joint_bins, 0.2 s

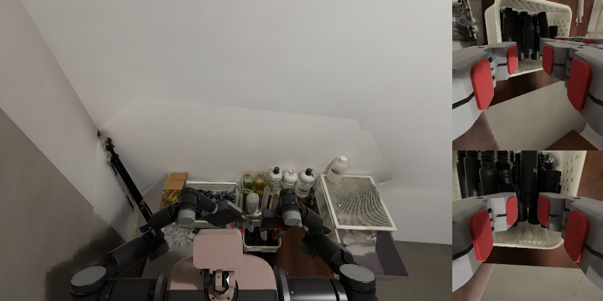R joints -46 95 -146 116 50 -133 -94, 324 -227 87, 1 4 -100, 1 -100 -4, 32. L joints -138 -115 151 -91 -42 94 -89, 326 -106 172, 1 -56 -83, -2 -83 56, 39. Camera -126 -27 1223, 69 2 -73, 0 -100 -2

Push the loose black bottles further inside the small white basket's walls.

128 128 129 125 127 129 125 52 128 128 128 128 128 128 128 91
